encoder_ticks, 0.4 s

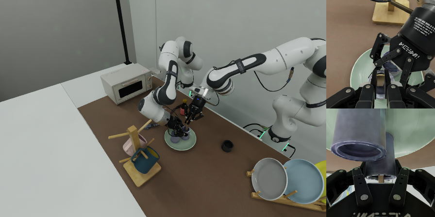R joints 12 40 17 -84 34 100 56, 490 16 63, -57 48 -67, -66 -75 1, 55. L joints -3 4 -51 -127 69 137 -106, 485 16 145, 71 8 -70, 11 -99 -1, 14. Camera 993 370 787, -49 -56 -66, -75 66 0
2184,2507,2236,1094,2433,3185,2685,55,2018,2094,1464,608,2835,3607,848,14

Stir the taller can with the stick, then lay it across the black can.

2184,2507,2236,1094,2433,3185,2685,82,2021,2076,1462,609,2814,3608,867,0
